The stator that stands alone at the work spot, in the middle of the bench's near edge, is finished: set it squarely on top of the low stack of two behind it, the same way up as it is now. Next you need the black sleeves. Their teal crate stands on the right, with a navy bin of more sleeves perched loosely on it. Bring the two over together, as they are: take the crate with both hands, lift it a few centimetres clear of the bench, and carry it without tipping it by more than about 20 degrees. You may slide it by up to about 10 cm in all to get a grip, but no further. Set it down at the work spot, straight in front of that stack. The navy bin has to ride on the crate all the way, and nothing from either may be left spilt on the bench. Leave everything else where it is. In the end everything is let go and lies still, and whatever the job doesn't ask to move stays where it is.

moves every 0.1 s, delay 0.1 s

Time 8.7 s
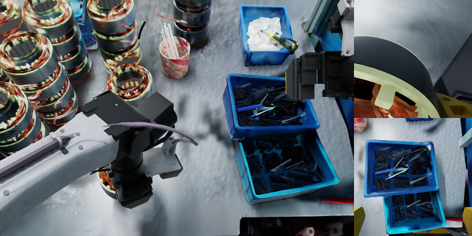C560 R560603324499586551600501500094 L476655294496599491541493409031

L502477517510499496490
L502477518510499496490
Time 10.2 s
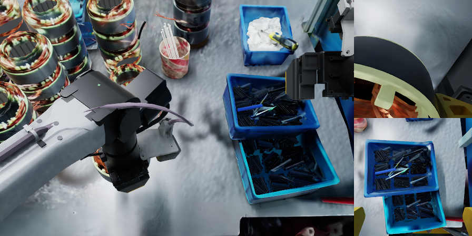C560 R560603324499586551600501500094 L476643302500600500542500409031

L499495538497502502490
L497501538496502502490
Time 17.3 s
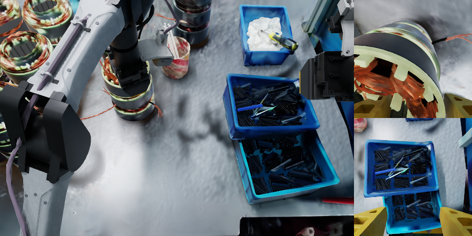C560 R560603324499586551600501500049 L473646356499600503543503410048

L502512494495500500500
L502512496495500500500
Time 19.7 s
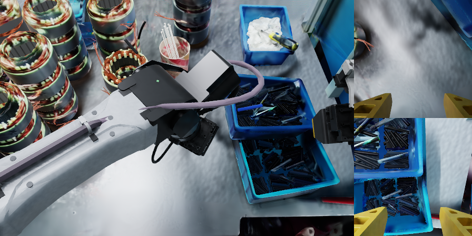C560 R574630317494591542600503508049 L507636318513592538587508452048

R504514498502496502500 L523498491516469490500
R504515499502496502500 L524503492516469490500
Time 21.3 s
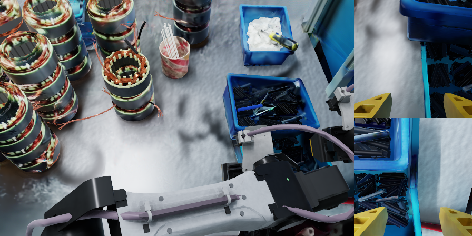C560 R578647316492591540599503513049 L535650306496575566599496510048

R499504501501499503500 L510501506506497499500
R499503501 L507499506506497499500
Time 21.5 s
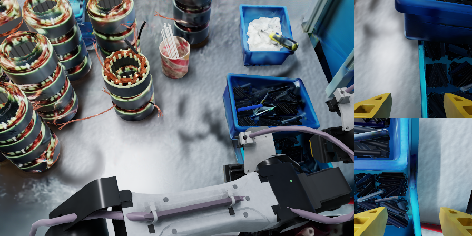C560 R579647316492591540599503513049 L536650306496575566599495511048

R499502501 L504498506505497499500
R499501502 L503496507505497499500
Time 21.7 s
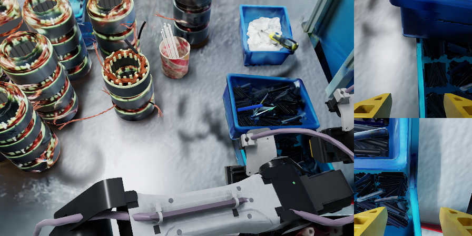C560 R579648316492591540599504513049 L536651306496575566599495511048

R498501502 L503495507505498499500
R498501501 L503495507505498500500
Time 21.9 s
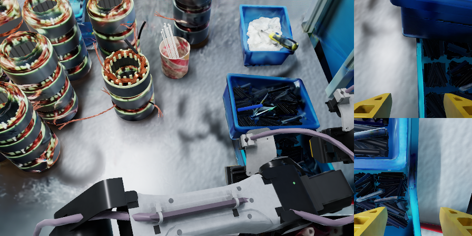C560 R579648316491591540599504513049 L536651306496575566599495512048

L503496507505498500500
L502497506504499500500
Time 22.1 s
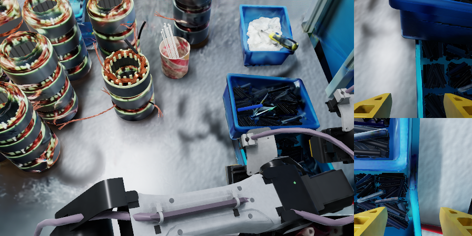C560 R579648317490591540599505513049 L537651307496574567599494512048

L501498504503499500500
L501498502
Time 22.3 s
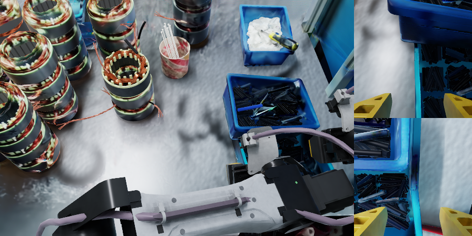C560 R578648317489591541599505514049 L537650308495572569599494513048

hold
hold
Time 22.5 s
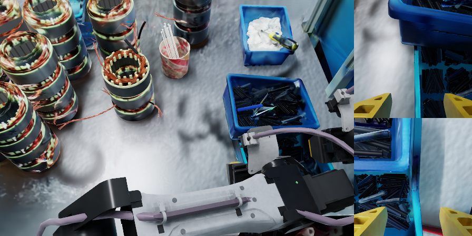C560 R578648317489591541599506514049 L537650308495572570599494513048

hold
hold
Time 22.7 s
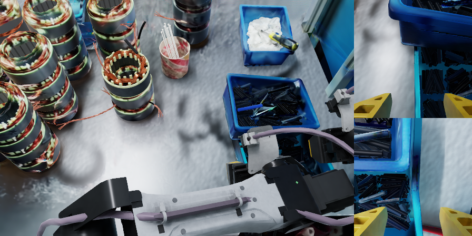C560 R578648317489591541599506514049 L537650308495571570599494513048

R500509503 L501509502
R499519506500500501500 L501517504
R497526507499500504500 L499523506
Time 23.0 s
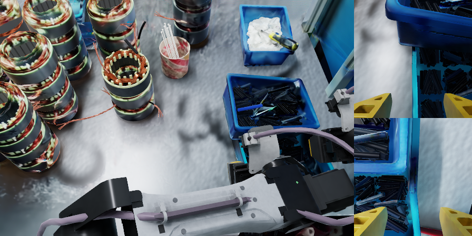C560 R579650318490590542599504514049 L538650308497571570599492513048

R494526506498500506500 L494528506499500504500
R493522506498500506500 L493528505498500505500
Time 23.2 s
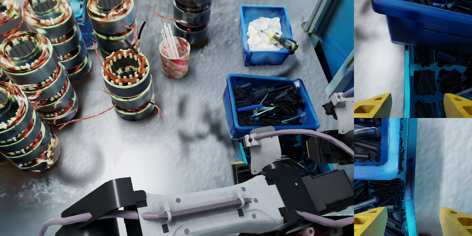C560 R579654319489590542599506514049 L540653309498571571599489513048

R493514505499500505500 L491522505498500505500
R494511505499501504500 L491518507499500504500
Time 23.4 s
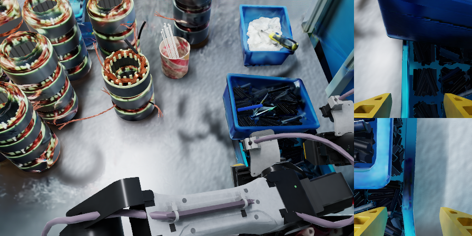C560 R579658319487590541599508514049 L540656309498571571599490513048

R494510505499501504500 L491516508499500504500
R494510505499500504500 L490516508498500505500
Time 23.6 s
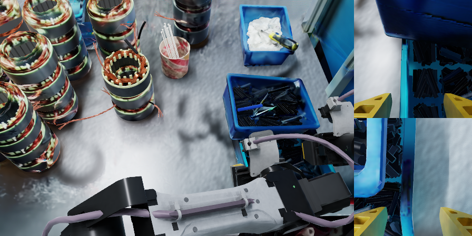C560 R579659320486590541599509513049 L541657310498570571599489513048

R493510504499500503500 L489516508498500505500
R494509505 L490516508498500504500
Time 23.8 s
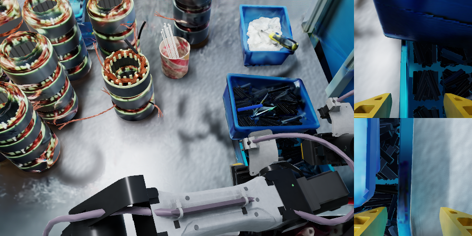C560 R579661320485590541599511513049 L540658311498570571599490513048

R493509505499499503500 L490516507498500504500
R493509504499499503500 L490516506498500505500
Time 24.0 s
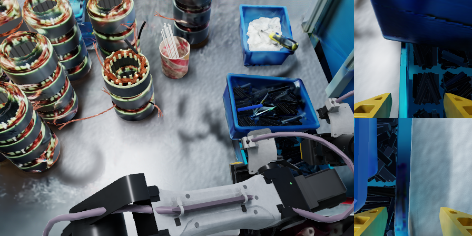C560 R579662321485590541599511513049 L540659312498570571598489514048

R493506503499499503500 L490515504498500505500
R493503502 L491513503498501504500
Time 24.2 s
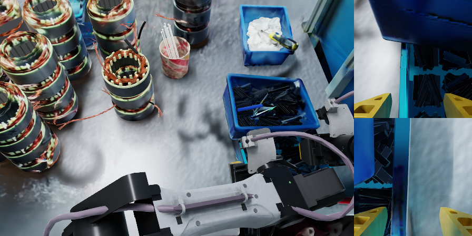C560 R579664321484590541598512513049 L540660312497570571599490514048

R494501502 L491511503498501504500
R494501502 L490510503498500504500
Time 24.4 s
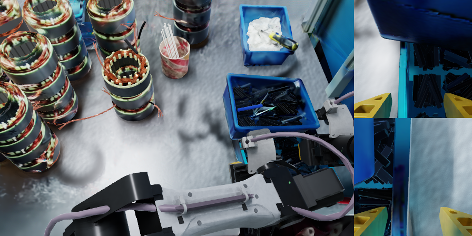C560 R578664321483590541598512513049 L540660312497570571599490514048

R494501502 L490509503498500504500
R495501502 L491508503498500504500
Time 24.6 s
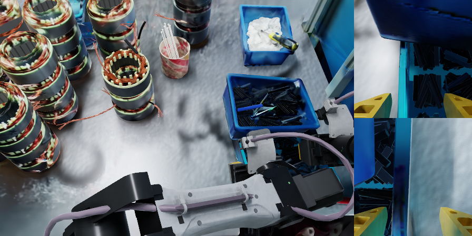C560 R578664321483590541598513513049 L540661312497570571599490513048

R496501502 L493507502498500503500
R497500501 L496505500
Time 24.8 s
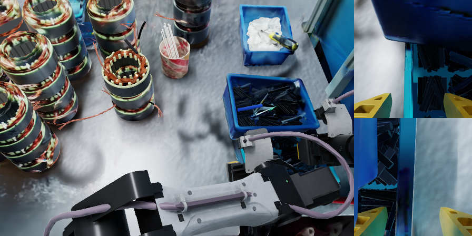C560 R578664322482590541598513513049 L539661313496571571599492514048

L498504499
L499502499
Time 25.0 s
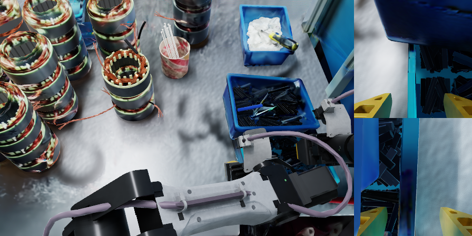C560 R577664322482590540598514513049 L538662313495571570599493514048

hold
hold
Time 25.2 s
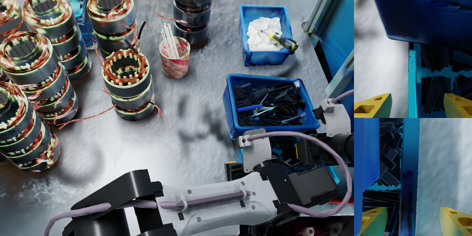C560 R577664322482590540598514513049 L538662313495571570599494514048

hold
hold
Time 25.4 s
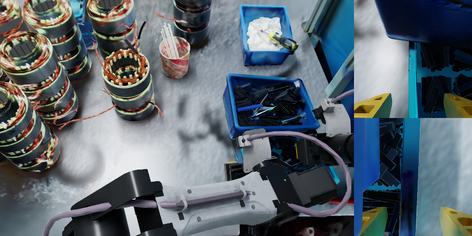C560 R577664322482590540598514513049 L538662313495571570599494514048

R501499500500500500460 L500500500500500500460
R501499500500500500460 L500500500500500500460
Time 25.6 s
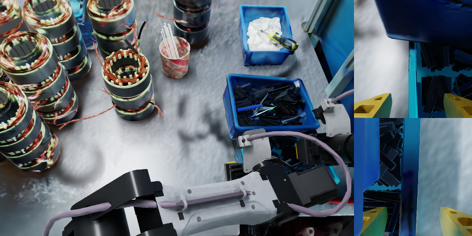C560 R577664322482590540598514513039 L538663313495572570599494514037

R501499501500500500472 L500500500500500500474
R503499501500501499491 L500500500500500500492
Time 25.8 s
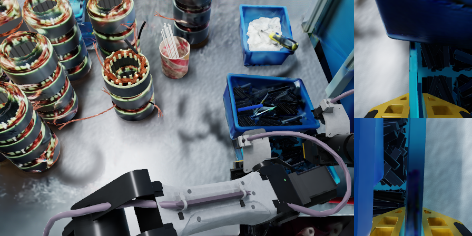C560 R576664322481590540598515514008 L538663313495572570599494513007

R504499501500502499494 L499500500500499499495
R503499501500503499494 L499500500500498498495
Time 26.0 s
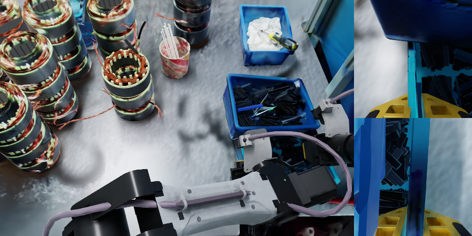C560 R576664322481590540598514515007 L538663313495572570599495512006

R503499501500503499494 L499500500500498498495
R503499501
R503500501
R503494500 L499494500
R503488500 L499489500
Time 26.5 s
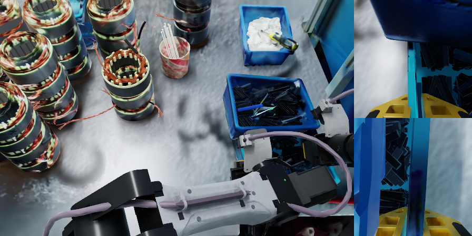C560 R576664322481590540598514515007 L538663313495572570599495512006

R503478501 L500478500
R503468502 L502468500501499497495
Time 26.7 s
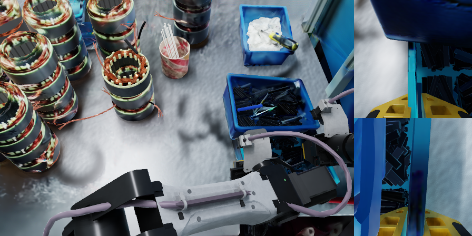C560 R575664321481590538598514515007 L537662313494572570599497512005

R506460506504502499494 L506460501501499495496
R507454509506503499494 L507455503503498493496
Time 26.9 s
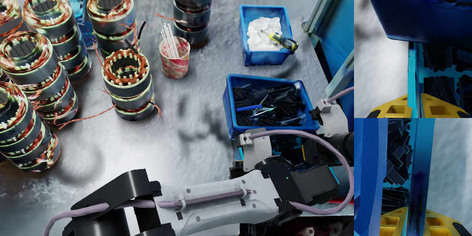C560 R575663319481592534598515515007 L537661312493573567599499512005

R506459512509502500494 L506459505505498493496
R504463516512502500494 L505464508507497493496
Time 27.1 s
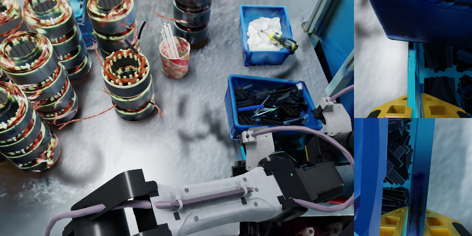C560 R576660318482594530598514514007 L537659311493576565599499511004

R502467517513501501494 L503467509508497494497
R502468518513501502494 L502467509509497494497
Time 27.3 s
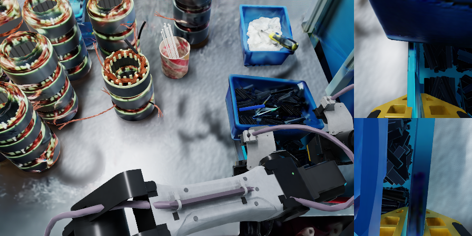C560 R576660317483594529598514513007 L538658311494576564599499511004

R502468518513501501494 L503467510509497494497
R502468518514501502494 L502467510509497494497
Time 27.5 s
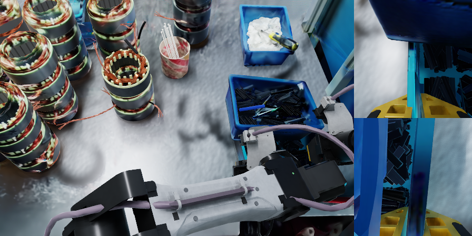C560 R576659317483594529598513513007 L538658311494576564599499511004

R501471517513501502494 L501470509508497495497
R499479514511501504494 L500476507507497496497
